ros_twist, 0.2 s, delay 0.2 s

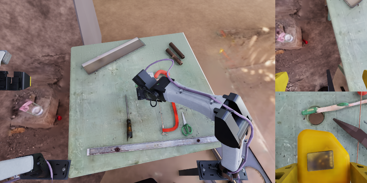R 355 -66 89, 47 9 -88, 17 -98 -1, 59. L 278 441 313, 48 1 -88, -1 -100 -1, 94. Camera -26 -18 782, 49 0 -87, 0 -100 0

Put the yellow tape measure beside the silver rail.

right_twist: {linear: {x: 0.000, y: 0.000, z: 0.000}, angular: {x: 0.00, y: 0.00, z: 0.00}}
right_gripper: {position: 0.019}
left_twist: {linear: {x: 0.000, y: 0.000, z: 0.000}, angular: {x: 0.00, y: 0.00, z: 0.00}}
left_gripper: {position: 0.094}
